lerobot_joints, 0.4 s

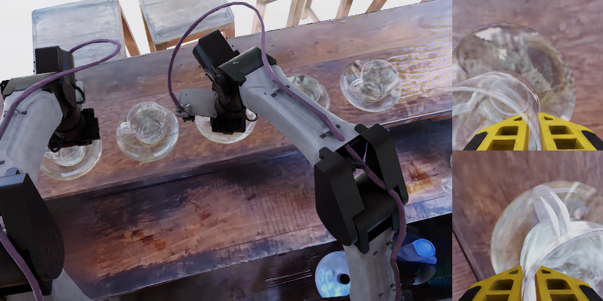R joints 29 124 103 -57 -3 -55, 406 -5 208, 16 15 -98, 98 -11 14, 7. L joints 5 111 83 -54 -9 -2, 388 298 205, 13 17 -98, 14 -98 -15, 6. Camera 50 17 940, 36 -3 -93, -8 -100 0
{"right_j1.pos": 29.1, "right_j2.pos": 124.5, "right_j3.pos": 103.2, "right_j4.pos": -56.9, "right_j5.pos": -2.9, "right_j6.pos": -54.8, "right_grip.pos": 7, "left_j1.pos": 5.0, "left_j2.pos": 111.0, "left_j3.pos": 82.8, "left_j4.pos": -53.6, "left_j5.pos": -9.1, "left_j6.pos": -1.9, "left_grip.pos": 6}

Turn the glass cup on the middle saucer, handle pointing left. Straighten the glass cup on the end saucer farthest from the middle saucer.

{"right_j1.pos": 29.1, "right_j2.pos": 124.8, "right_j3.pos": 103.2, "right_j4.pos": -56.3, "right_j5.pos": -2.9, "right_j6.pos": -54.9, "right_grip.pos": 0, "left_j1.pos": 4.9, "left_j2.pos": 111.4, "left_j3.pos": 82.8, "left_j4.pos": -52.7, "left_j5.pos": -9.1, "left_j6.pos": -1.7, "left_grip.pos": 0}
